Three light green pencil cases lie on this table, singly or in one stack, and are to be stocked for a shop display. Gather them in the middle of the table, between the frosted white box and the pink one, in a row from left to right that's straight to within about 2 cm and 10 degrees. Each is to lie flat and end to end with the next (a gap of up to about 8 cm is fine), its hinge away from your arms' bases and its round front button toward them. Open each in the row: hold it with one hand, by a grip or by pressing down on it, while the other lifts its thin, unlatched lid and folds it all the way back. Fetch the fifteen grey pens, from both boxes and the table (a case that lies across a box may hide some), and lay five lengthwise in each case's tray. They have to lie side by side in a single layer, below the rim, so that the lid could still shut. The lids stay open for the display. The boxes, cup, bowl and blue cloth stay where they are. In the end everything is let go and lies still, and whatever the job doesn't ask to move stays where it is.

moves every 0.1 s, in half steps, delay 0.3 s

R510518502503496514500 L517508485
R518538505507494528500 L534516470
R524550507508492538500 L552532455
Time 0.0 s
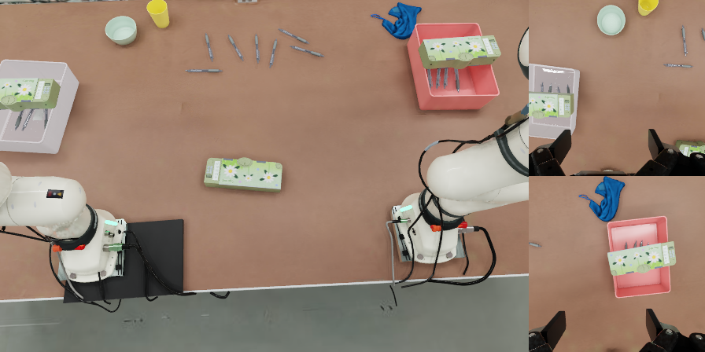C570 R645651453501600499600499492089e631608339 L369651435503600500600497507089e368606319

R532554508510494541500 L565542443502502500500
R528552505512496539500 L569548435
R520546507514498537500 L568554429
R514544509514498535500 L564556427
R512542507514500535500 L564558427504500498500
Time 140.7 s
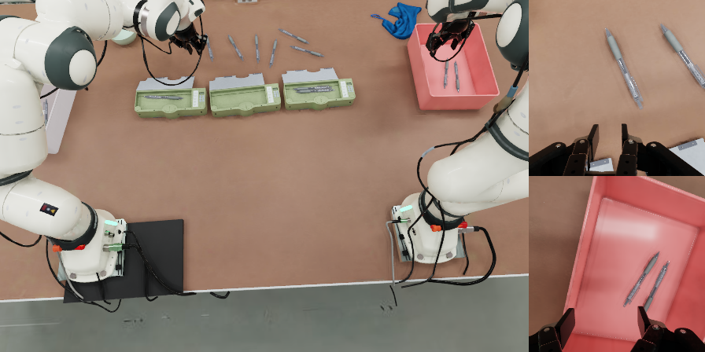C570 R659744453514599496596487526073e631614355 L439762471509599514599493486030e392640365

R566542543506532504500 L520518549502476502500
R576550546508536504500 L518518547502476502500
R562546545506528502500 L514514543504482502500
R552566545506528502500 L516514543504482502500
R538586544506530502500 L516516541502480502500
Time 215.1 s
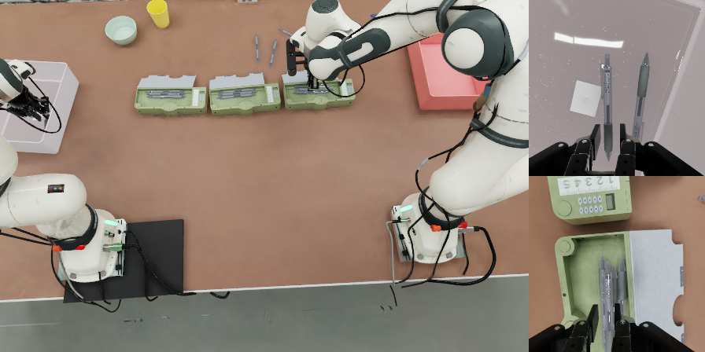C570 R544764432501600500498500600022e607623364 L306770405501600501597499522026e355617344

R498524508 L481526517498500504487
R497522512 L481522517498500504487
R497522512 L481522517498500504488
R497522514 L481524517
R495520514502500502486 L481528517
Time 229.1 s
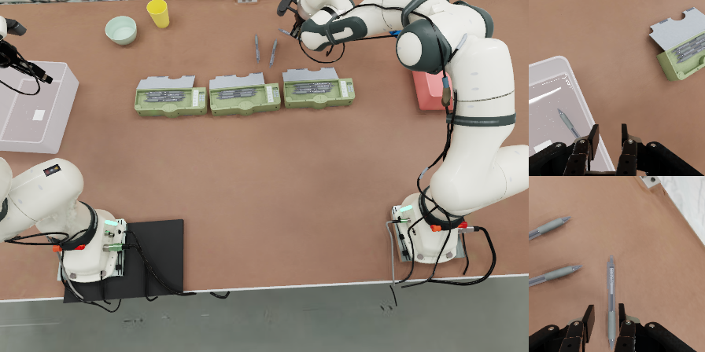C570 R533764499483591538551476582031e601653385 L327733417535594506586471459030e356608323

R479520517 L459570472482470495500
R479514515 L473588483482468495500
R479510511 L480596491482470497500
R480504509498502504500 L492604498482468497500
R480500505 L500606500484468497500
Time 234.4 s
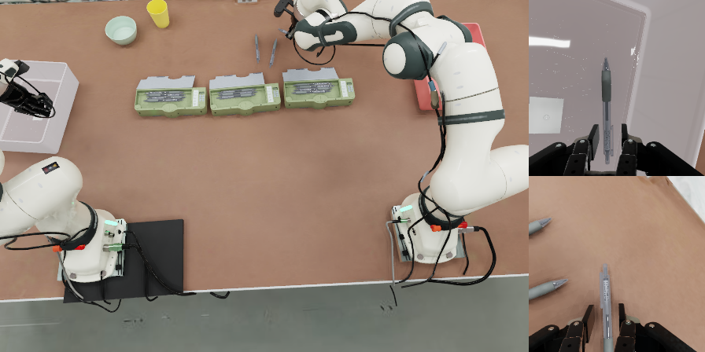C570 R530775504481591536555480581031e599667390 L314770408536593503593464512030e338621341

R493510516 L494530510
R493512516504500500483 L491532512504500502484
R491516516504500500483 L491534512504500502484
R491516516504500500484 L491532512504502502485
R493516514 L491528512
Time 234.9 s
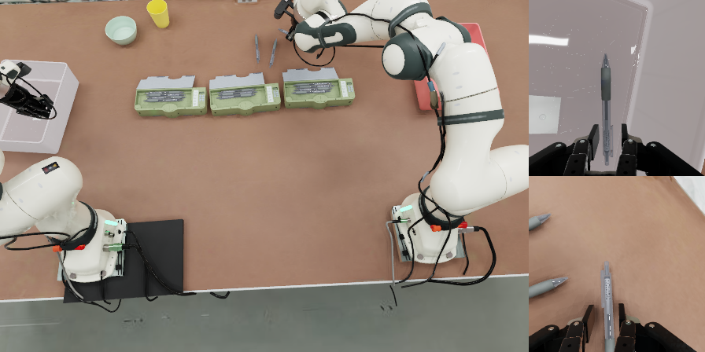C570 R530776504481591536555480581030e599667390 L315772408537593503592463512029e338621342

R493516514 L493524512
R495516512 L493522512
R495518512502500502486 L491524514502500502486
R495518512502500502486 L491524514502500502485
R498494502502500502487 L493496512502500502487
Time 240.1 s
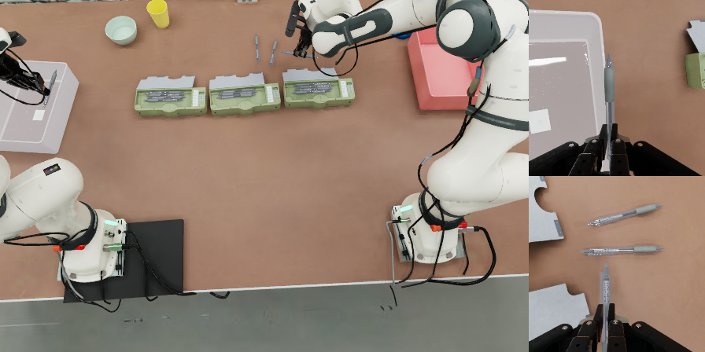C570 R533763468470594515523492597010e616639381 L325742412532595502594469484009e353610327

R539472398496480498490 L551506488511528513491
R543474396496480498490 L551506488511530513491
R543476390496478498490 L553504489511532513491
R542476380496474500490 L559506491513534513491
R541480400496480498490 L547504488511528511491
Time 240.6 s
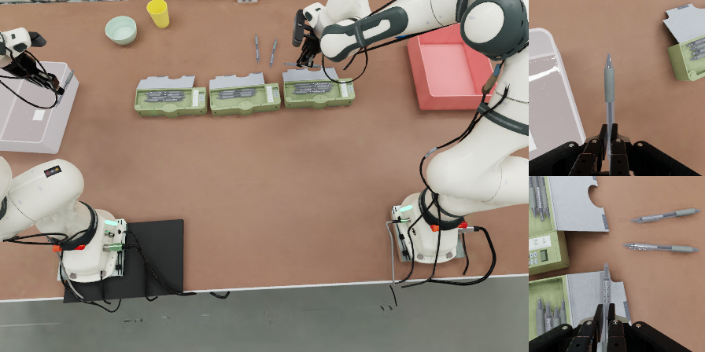C570 R535759452466594507510496599010e624632377 L336743414528596501591474467009e358608325

R544492410498484496490 L557506489511532513491
R542506420500488494490 L565506491513538515491
R535510432500490494490 L557506491513534513491
R533512436502490496490 L569506491513538513491
R531510437502490496490 L573508492513542515491
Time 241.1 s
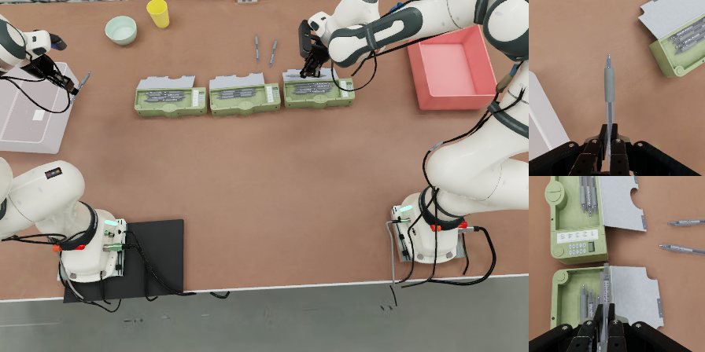C570 R537758439463593500499500600010e630628373 L346745414524597500585479452009e361608324

R531506447502492496490 L557506491511536513491
R530508455502494496490 L565508491511540513491
R528512463502496496490 L568508493511544513491
R526510469502496496490 L554506493511538513491
R523512473502496496490 L562508495509538512491
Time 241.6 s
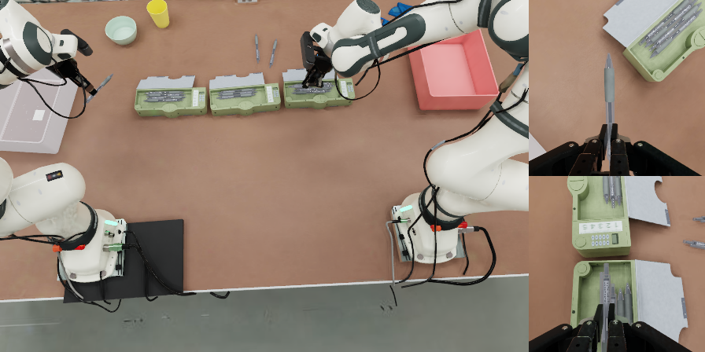C570 R539761432462593497494501600010e631627373 L360747416519598500573485434008e365608324

R521514479504496496490 L568512495509542512491
R521514481504498496490 L556512497509536510491
R519514483 L566514499509540510491
R515512481502496496490 L572520502507542510491
R513510483502496496490 L560520501508536508491
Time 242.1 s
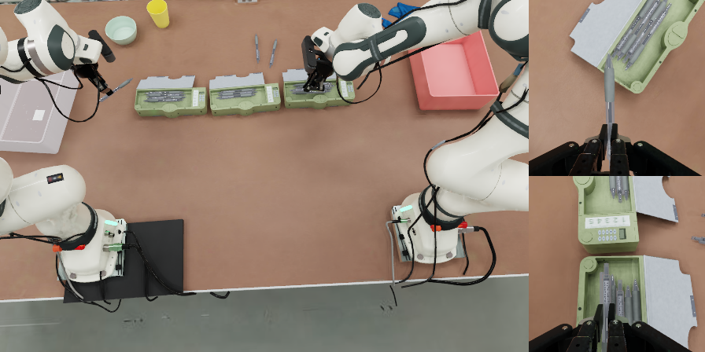C570 R540763430462593496494501600010e632627373 L373748416513599499557492418008e367608324

R511508483502496496490 L570522505506538506491
R511508483 L576522510506540506491
R511506483 L566518511506534506491
R511506483 L575522516506536504491
R511504487 L581524518504538506491
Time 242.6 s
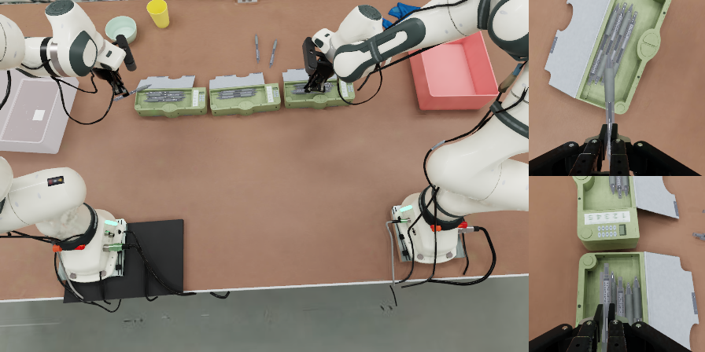C570 R541764429463593497494501600010e631627373 L387750416506600499534497406008e370608327

R510502491 L569524515504534504491
R510498494 L565534515502526502491
R508496498 L553542515502520500491
R508494502 L545544514502516500491
R508494502 L541544512502514498491
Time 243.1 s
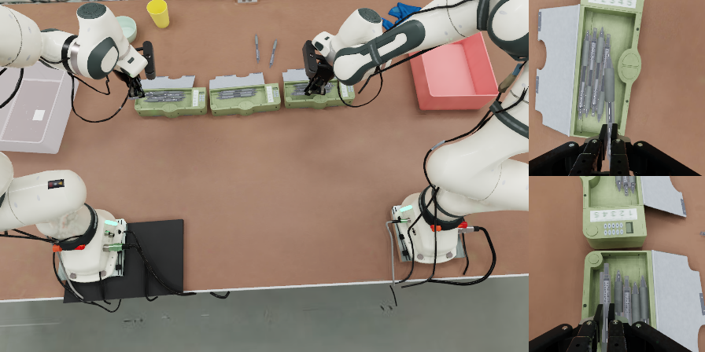C570 R541766427463593496493502600010e631627373 L400753417500600499513499401008e371610332

R508494502 L535538512502512498491
R506496500 L527526511502508498491
R504498498 L517522511504504498491
L511520511
L508520508
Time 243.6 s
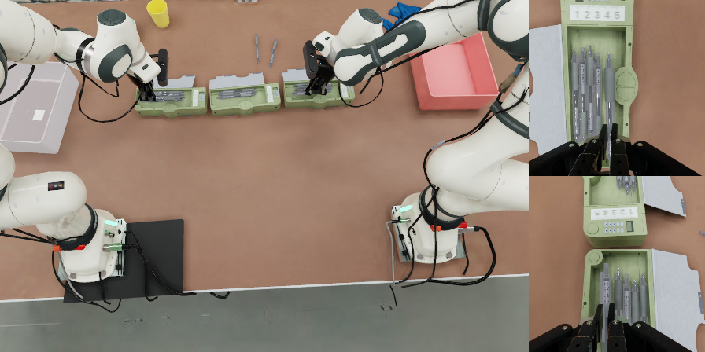C570 R542765428464593497492500600010e631627372 L405760418499600498505498400008e370613339

L508522506
L508522506
L510522506
L510516506
L512510507
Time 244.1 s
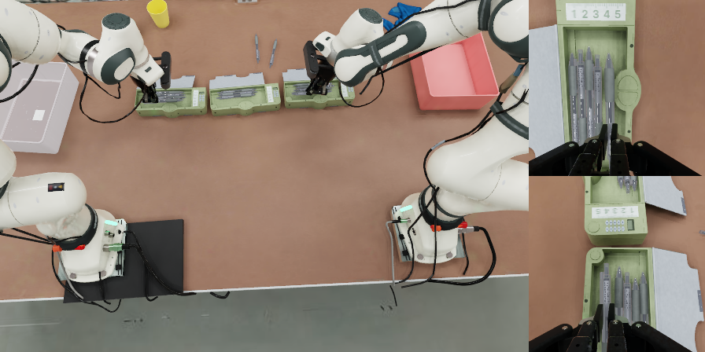C570 R542765427464593497492500600010e631626372 L406763418498600498505499400008e370615342

L512504507
L510502506
L510502506
L508502506
L508502504
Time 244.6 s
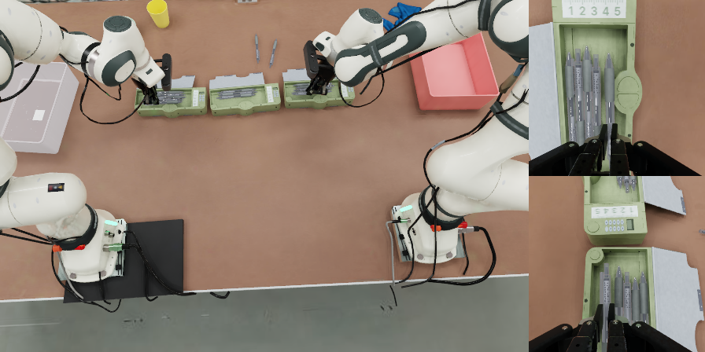C570 R542765427464593497492500600010e631626372 L406765418499600498505498400008e370616344

L504504500
hold
hold
hold
hold
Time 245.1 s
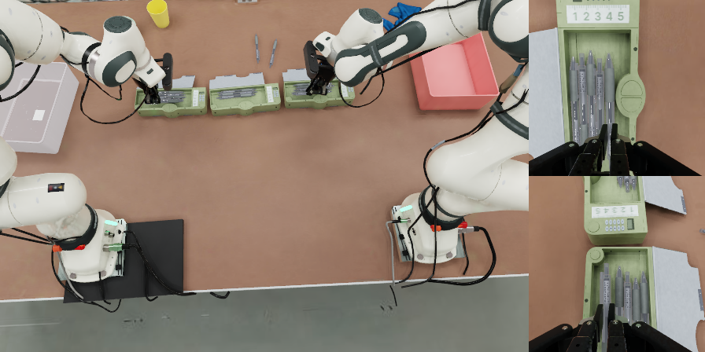C570 R542765427464593497492500600010e631626372 L407765419500600500504500400008e370616344

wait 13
R496508506500502502490 L498504502
R496516510500506502490 L498512506500502500491
R496516508500506502514 L500512504500502500514
R498514506500504502507 L502510500498502500508
R498510506502502502507 L506510498498502498508
R498508508 L508508500
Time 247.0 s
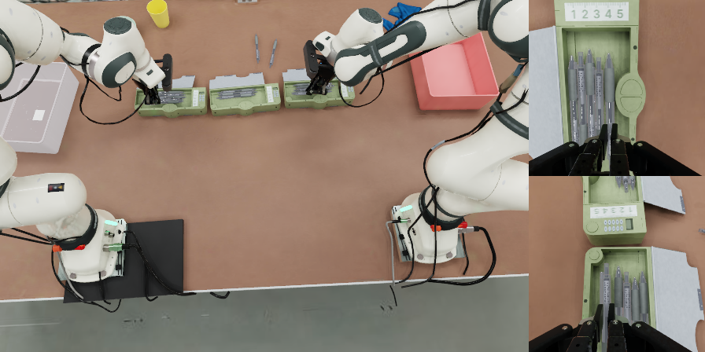C570 R542765428464593497493501600010e631626372 L406766419499600500504500400008e370616345

R498486508 L508486500
R498464508 L508464500
R489454521506494500500 L500444496498494498500
R484450533510484496500 L490428492498488498500
R482460549516472493513 L475418481496478500500
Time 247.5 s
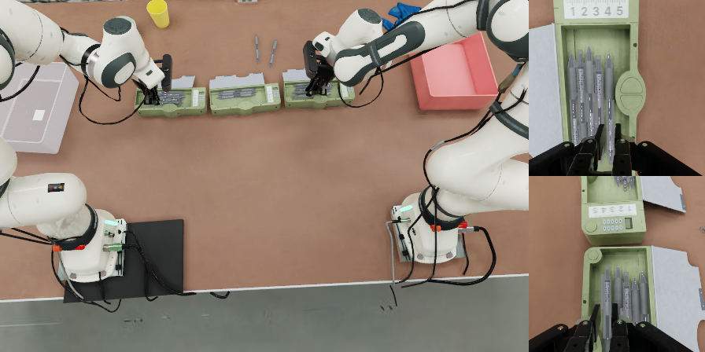C570 R541765428464593497494501600017e630627372 L406766419499600501503501400016e370615343

R479472559523460489513 L461416470496470500500
R473486565525454489513 L460424462496468500500
R469498567525450487500 L462432460496468500500
R463506568525448489500 L468444460496470500500
R459514568523448489500 L474452465496472498500
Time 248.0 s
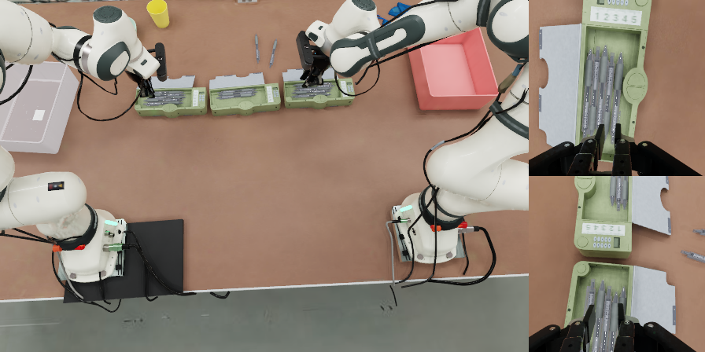C570 R536758436467594500479492597030e629627373 L403754419500600502518502402016e371611334

R457518570520446491500 L481460469496476498500
R456520572519446489500 L483464471494478498500
R456520572517446489500 L489470475494482498500
R454520574517446489500 L493474478494484496500
R452520574517446489500 L497478482496488496500
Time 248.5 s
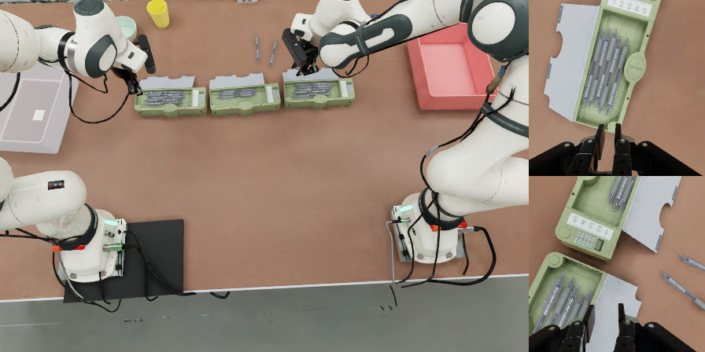C570 R530757447475597506449481584030e622631376 L396745415499600502534502406016e373607323

R452520574517446489500 L499484484496490496500
R452520572515446487500 L503488484496494496500
R452520572515446487500 L505490486494496496500
R452524572515446487500 L507492486494496496500
R452526572515446487500 L507492488494498496500
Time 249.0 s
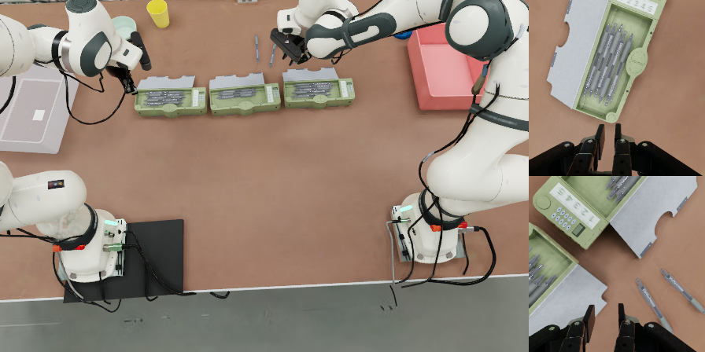C570 R523758459481598510424479562030e616640382 L394743414498600502540503408016e374607319

R455536570513446485500 L506492490494498496500
R457540566511448485500 L506492492
R463538550509460488500 L504492496
R470544539504470492500 L504494500
R479546527502480496500 L502496502
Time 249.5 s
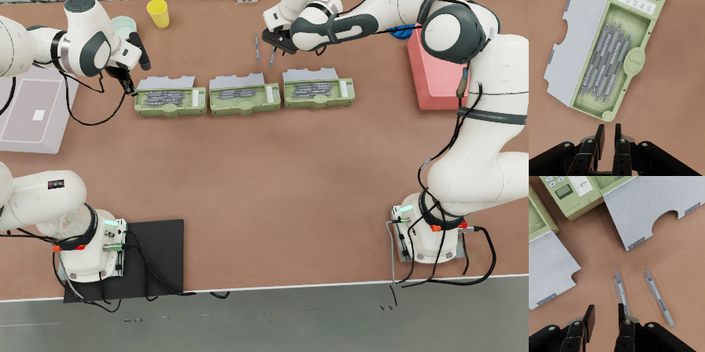C570 R516760470487598514409482536030e609650386 L395742413499600500542501409016e374606318

R485544521502484498500 L502500504
R489540517502486498500 L502500504
R489536513500486498500 L502500504
R489530511500488498500 L504500504
R487528511500488498500 L504502504
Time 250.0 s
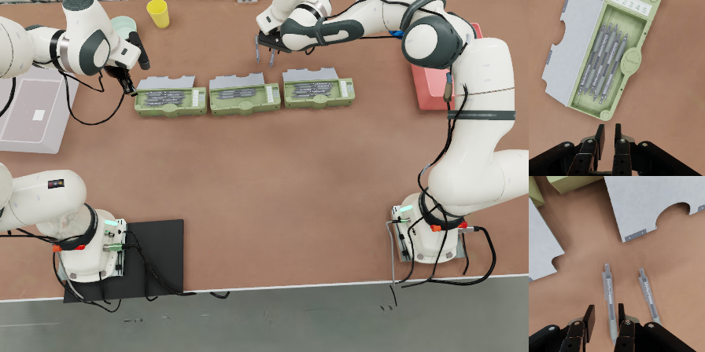C570 R512766476489598515404486524030e603659389 L395741412500600500541500409016e375606317

R490528509502488498500 L502502502
R490530509502488498500 L502504502
R492526508500490498500 L502504502
R492520506500490500500 L502504502
R492514504500492500500 L502504502
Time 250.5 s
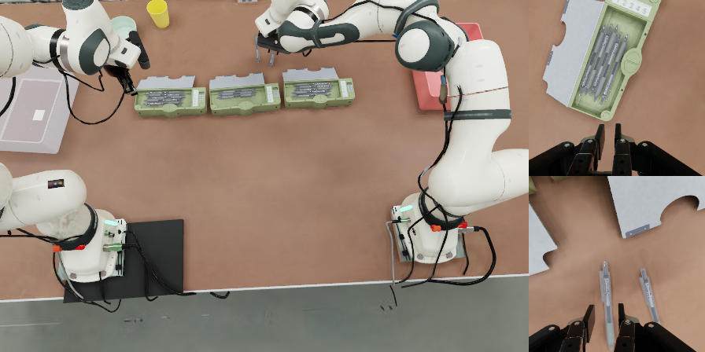C570 R512770478490598516403487521030e601663389 L395741412500600500541500409016e375606317

R494512502500492500500 L502504502
R494510500500492500500 L502504502
R494510500500492500500 L502504502
R496510500500492500500
R496508500
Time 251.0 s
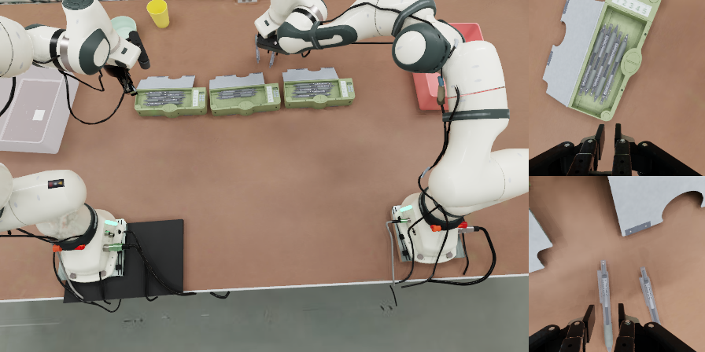C570 R511771479490598516403486521030e600665390 L395741412500600500541500409016e375606317

R496504500
hold
hold
hold
hold
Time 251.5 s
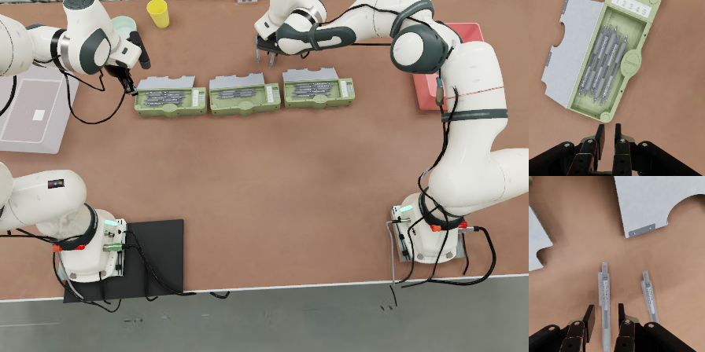C570 R511773478490598516402487517030e600666390 L395742412501600499541499409016e374606318

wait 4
R502508500498504500500 L498498500502500502540
R502516504 L498498500502500502540
R502522506 L498498500502500502540
R498524508 L498498500502500502540
R496522506 L498498500502500502540
